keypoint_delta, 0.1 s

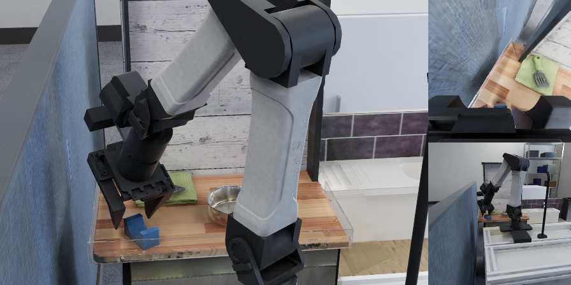R -129 552 926, -33 81 48, 82 0 57, 56. Camera 582, 0 41 91, 100 0 0

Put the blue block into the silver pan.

R505510498506504497497504493
